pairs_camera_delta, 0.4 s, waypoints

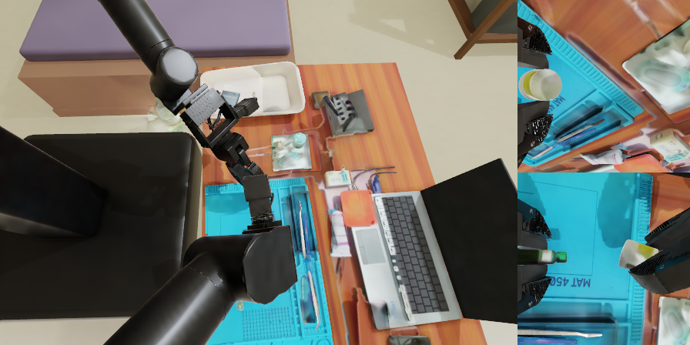R 6 154 647, -4 12 99, 99 -14 5, 18. L -13 34 695, 44 70 56, 67 16 -72, 37. Camera 714, 0 -39 -92

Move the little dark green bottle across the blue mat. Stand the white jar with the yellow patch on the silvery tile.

R: position x=+0 y=+0 z=+0 rotation rx=+0.0 ry=+0.0 rz=+0.0 grip=-11 | L: position x=+33 y=-31 z=+13 rotation rx=+18.8 ry=+17.1 rz=+4.7 grip=-12
